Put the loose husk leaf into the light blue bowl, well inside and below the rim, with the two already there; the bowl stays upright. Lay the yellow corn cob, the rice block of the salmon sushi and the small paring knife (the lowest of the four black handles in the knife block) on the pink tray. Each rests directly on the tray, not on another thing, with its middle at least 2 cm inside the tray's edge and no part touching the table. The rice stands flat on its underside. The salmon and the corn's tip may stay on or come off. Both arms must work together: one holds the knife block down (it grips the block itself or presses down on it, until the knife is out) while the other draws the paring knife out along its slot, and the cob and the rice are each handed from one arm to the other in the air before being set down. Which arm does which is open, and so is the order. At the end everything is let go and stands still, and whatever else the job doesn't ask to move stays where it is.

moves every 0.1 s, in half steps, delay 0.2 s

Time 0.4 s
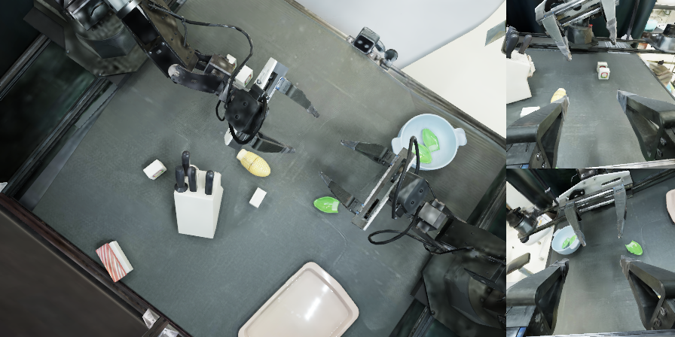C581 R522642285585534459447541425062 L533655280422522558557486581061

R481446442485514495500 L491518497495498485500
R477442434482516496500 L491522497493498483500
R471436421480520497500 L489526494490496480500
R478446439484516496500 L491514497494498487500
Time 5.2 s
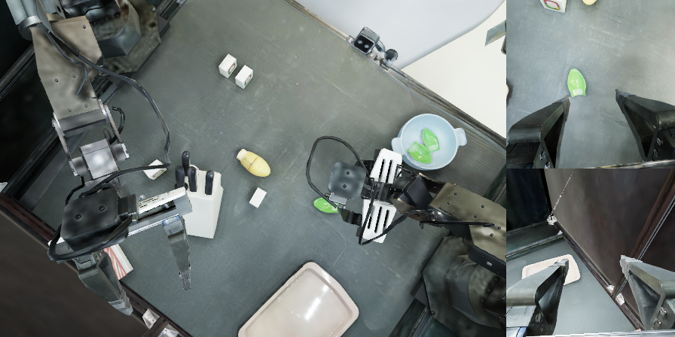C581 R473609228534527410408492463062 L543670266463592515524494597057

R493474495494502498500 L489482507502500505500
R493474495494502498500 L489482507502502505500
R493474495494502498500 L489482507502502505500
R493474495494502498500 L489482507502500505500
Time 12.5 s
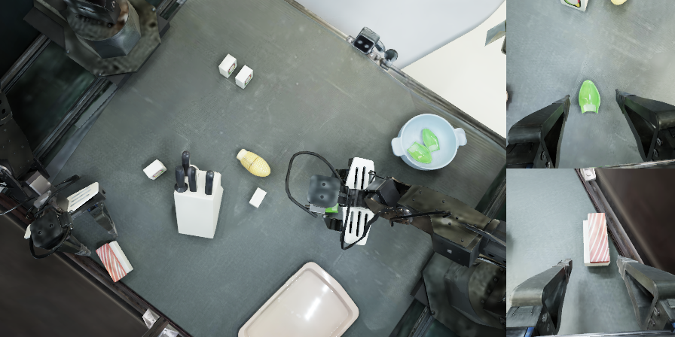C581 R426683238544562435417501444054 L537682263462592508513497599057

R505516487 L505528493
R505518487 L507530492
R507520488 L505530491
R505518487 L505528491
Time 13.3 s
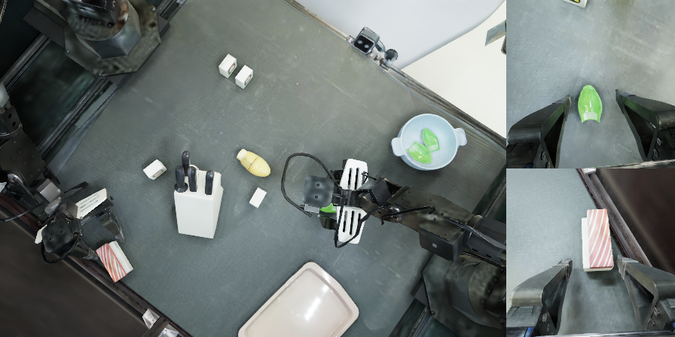C581 R427687236544562435417501444054 L536686263462592508513497599057

R500504494 L510514491
R500502494 L507514492
R500502494 L507514492
R500502494 L507514492
R500502494 L507512492
R500502494 L507512492
R501504496 L507510492
L506510494
L506510494
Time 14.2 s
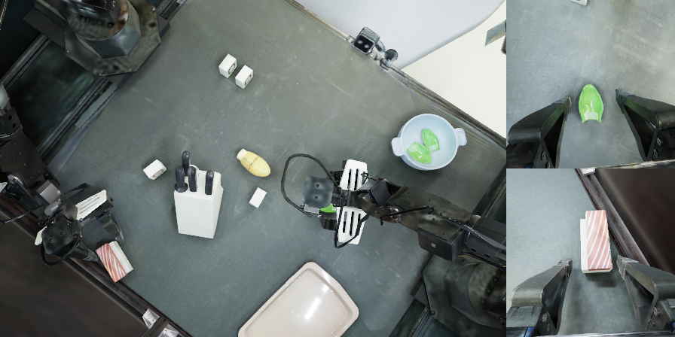C581 R427688236544562435417501444054 L536686262462592507513498599057

L506510494
L506508496
L508510495
L506510494
L506508496
L506508496
L506508496
L506508496
L506508496
L506508496
L506508496
L506508494
R499500502500500500471 L511514493
R500500500500500500471 L514522490
R500500500500500500483 L517524489
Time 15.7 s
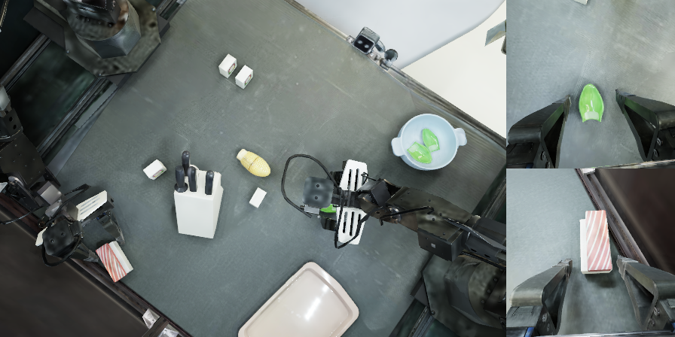C581 R427688235544562435417500444042 L536687262462592507513498599057

R500500500500500500489 L517526487
R500500500500500500489 L515520488
R500500500500500500489 L512514491
R502474501 L506510494
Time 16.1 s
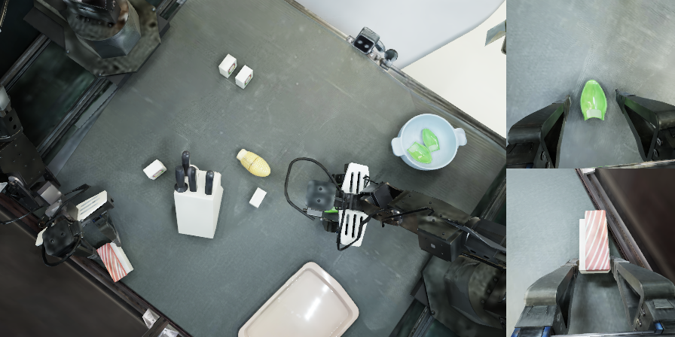C581 R427688235544562435417500444036 L538689261462592507513498599057

R502450501 L506510494
R520428499497496501490 L506510494497500497463
R538420495497490503490 L506510494497500497463
R539436493496490505490 L506510494497500497476
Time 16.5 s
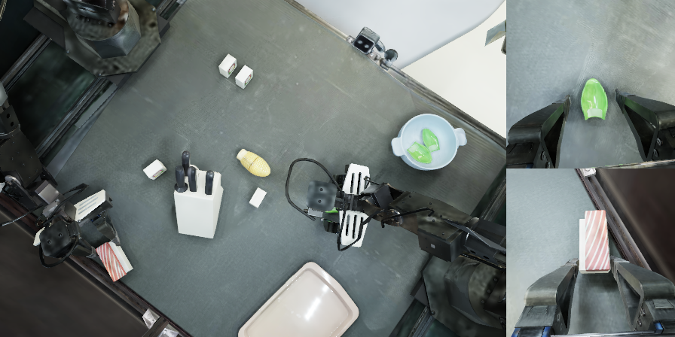C581 R428683236545563436417502444036 L538690261462592507514498599044

R548442492494488504490 L506508496499500497490
R552442491494490504490 L506508496499500497490
R561436490495488502490 L506508496499500497490
R567434490496486505490 L506508496
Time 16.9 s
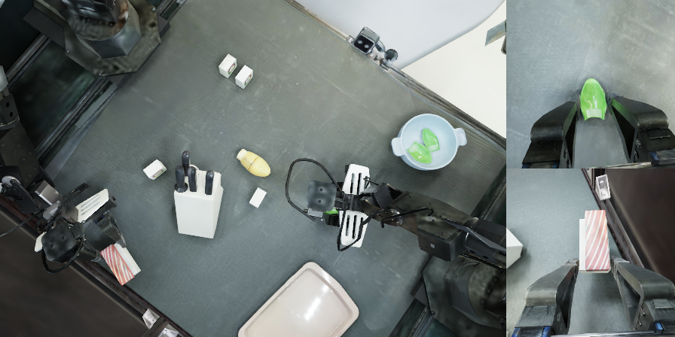C581 R436675235548564439421501439036 L538690261462592507514498599030

R567432490496486505490 L506508496
R567434492494486504490 L506508496
R579426488494484504490 L506484496
R594420487494482504490 L506460496
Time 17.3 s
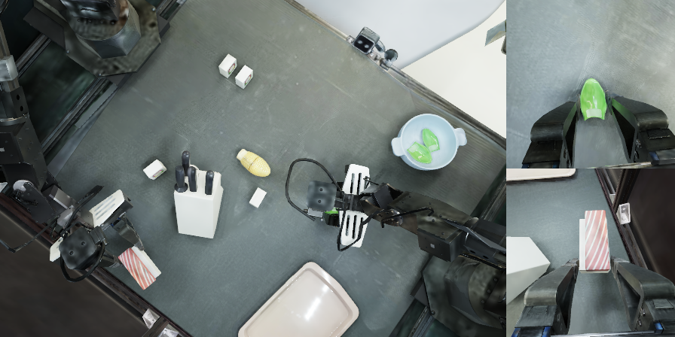C581 R450665234552565445427500431036 L538690261463593507514498599030

R593426489494480504490 L514446507501506498490
R588438491492482504490 L518440519504510501490
R576448489492484504490 L522442527504514501490
R576458489495486502490 L533446538504520501490
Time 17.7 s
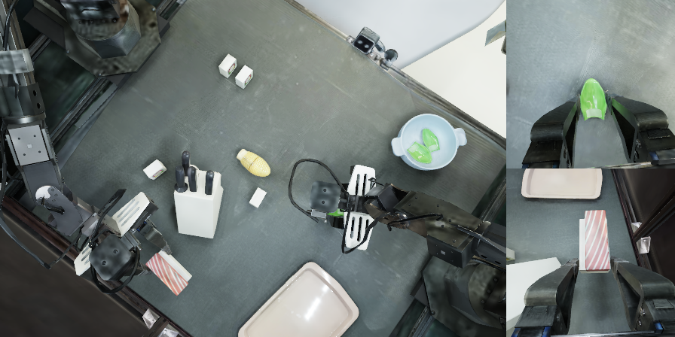C581 R465657234557566450435499424036 L541684260465594506515499599030

R581470489497486503490 L543448545504526501490
R583480489497486503490 L548450549504528501490
R583490489497486503490 L553452547504530501490
R583494489497488501490 L553454547504530501490
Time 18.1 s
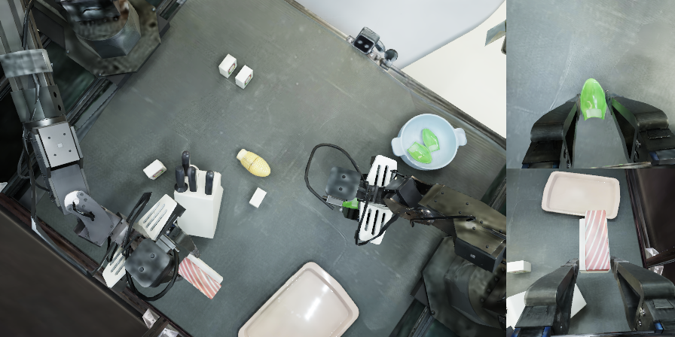C581 R478653232560566455442496418036 L548676265467594512528498596030

R583498488497488501490 L554456545504530499490
R583500488497488501490 L556460546504530499490
R583504489497488501490 L557462548504528501490
R583504489496488501490 L556464550504528501490
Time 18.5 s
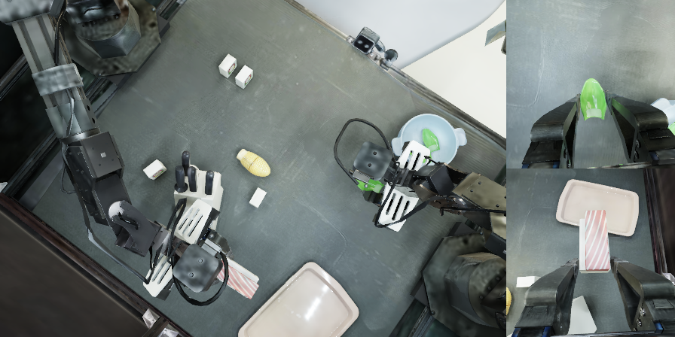C581 R493654231562567460450495414036 L558670272471594518544496590030

R581506489497488501490 L561470554504532499490
R581502489497488501490 L562474557506534500490
R567500490497490501490 L558480551506530500490
R543506492496494499490 L560484552504530499490
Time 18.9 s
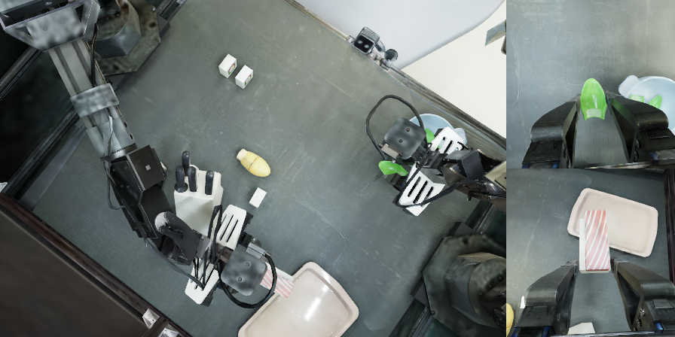C581 R509658230564569466458495409036 L570667280476594525561495579030

R522516491 L563490555504530499490
R510516489 L562492552504530501490
R504502489 L555496548504526501490
R501492492 L546498542504522501490
